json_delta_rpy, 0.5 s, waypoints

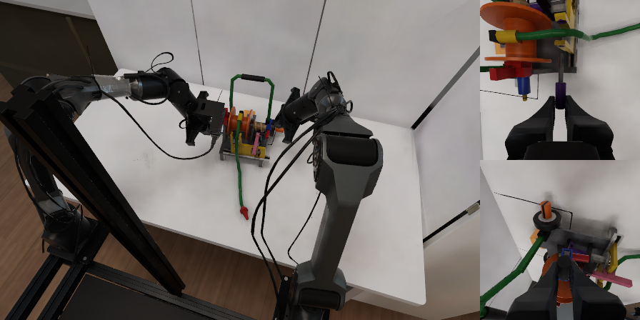R 447 -137 144, 25 47 -85, -94 -8 -32, 15. L 362 61 140, 26 -21 -94, -96 -8 -25, 12. Camera -159 -195 799, 55 16 -82, 29 -96 0

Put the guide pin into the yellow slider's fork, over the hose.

{"right": {"position": {"x": 0.0, "y": -0.1, "z": 0.1}, "rotation": {"roll": 0.0, "pitch": -0.1, "yaw": 0.0}, "grip": 0.00}, "left": {"position": {"x": 1.5, "y": -7.2, "z": 0.5}, "rotation": {"roll": -0.1, "pitch": -0.1, "yaw": 0.0}, "grip": 0.00}}
